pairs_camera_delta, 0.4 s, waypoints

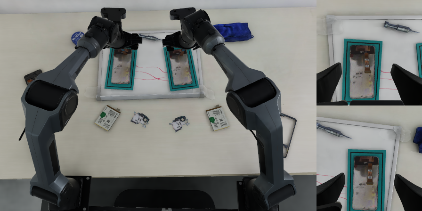R 92 -217 871, -3 2 100, 99 -13 3, 86. L -133 -219 874, 3 0 100, 100 4 -3, 85. Camera 847, -1 -33 -94

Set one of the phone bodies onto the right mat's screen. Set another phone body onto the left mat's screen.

R: position x=+5 y=+18 z=-23 rotation rx=-0.1 ry=+0.0 rz=+0.1 grip=+1 | L: position x=-4 y=+19 z=-23 rotation rx=-0.2 ry=-0.1 rz=-0.2 grip=+1
